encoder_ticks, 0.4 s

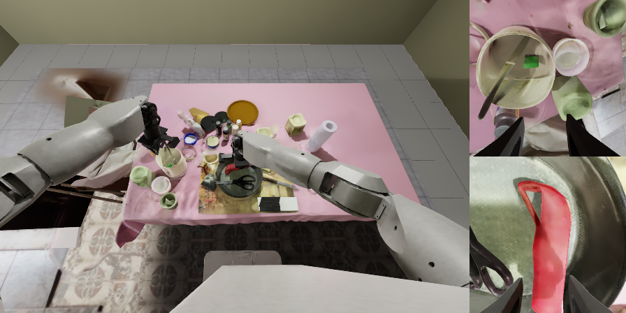R joints -44 -12 79 56 20 -37 60, 565 26 68, -1 0 -100, 99 11 -1, 41. L joints 53 55 -76 -80 -18 6 80, 556 378 235, -17 9 -98, -92 34 19, 37. Torso joints -130. Base. Head 0 62. Camera 157 62 930, 46 -1 -89, -1 -100 1
1547,1909,2941,2680,2279,1627,2732,41,2650,2675,1178,1132,1842,2115,2962,37,-130,0,0,2048,2048,2757

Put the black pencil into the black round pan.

1611,1811,2802,2878,2234,1455,2622,42,2650,2675,1178,1132,1842,2115,2962,37,-130,0,0,2049,2048,2758
